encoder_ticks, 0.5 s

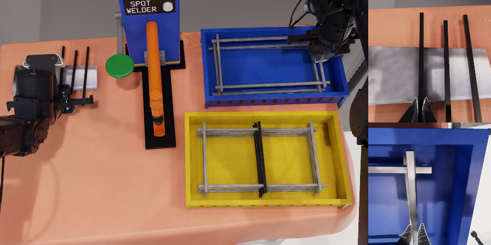R joints -3 148 139 -78 0 -2, 502 -344 49, 0 -2 -100, -4 -100 2, 5. L joints -11 115 56 18 -7 -7, 479 225 20, 71 -4 -70, -4 -100 2, 5. Camera 1 -3 868, 41 -4 -91, -8 -100 1
2009,3729,3624,1165,2049,2026,5,1926,3360,2683,2254,1972,1972,5

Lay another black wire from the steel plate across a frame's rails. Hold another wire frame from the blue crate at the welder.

2008,3731,3651,1132,2030,2024,0,1924,3361,2684,2248,1968,1972,0
